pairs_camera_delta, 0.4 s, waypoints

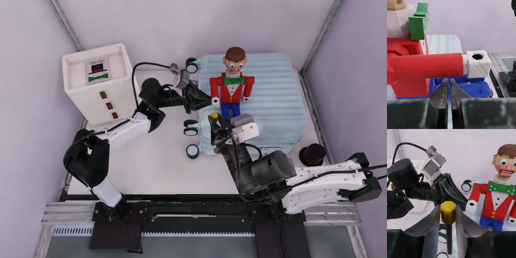R 57 -29 610, -35 -89 29, 93 -32 15, 18. L 63 -97 795, 98 -9 -18, -2 84 -54, 0. Camera 971, -4 -52 -85

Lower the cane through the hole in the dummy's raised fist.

R: position x=-6 y=+2 z=-1 rotation rx=+0.7 ry=+0.0 rz=-1.2 grip=-18 | L: position x=+7 y=-7 z=+4 rotation rx=+0.6 ry=-0.6 rz=-1.0
